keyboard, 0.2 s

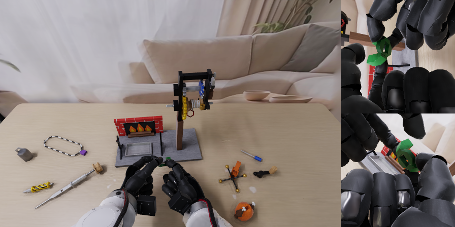R -8 485 273, -29 -47 83, 30 -87 -39, 8, tips -2 -142 196, 13 -155 195, -4 -123 119, -5 -129 104, 21 -117 97. L -38 471 267, 67 -23 71, -22 85 48, 26, tips -17 141 203, 4 168 192, -4 127 108, 4 136 94, 15 128 80. Camera 622, -1 72 70, 100 1 0

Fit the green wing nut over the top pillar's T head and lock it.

R> x8 L> x4
